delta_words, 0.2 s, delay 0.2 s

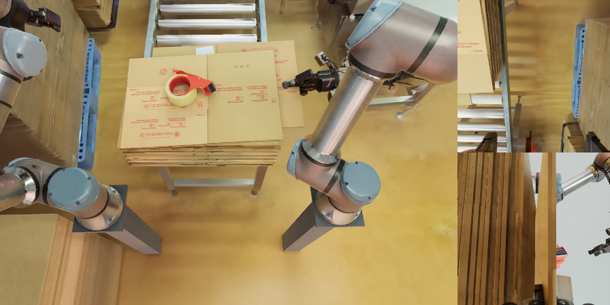R 209 902 680, -99 4 -11, -4 -100 -4, 7. L -496 624 655, -2 87 49, -100 0 -3, 88. Camera 1898, 1 91 42, 100 -1 0

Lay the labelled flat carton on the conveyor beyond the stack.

R right 2 up 34 away 1 tipright 4 close 7
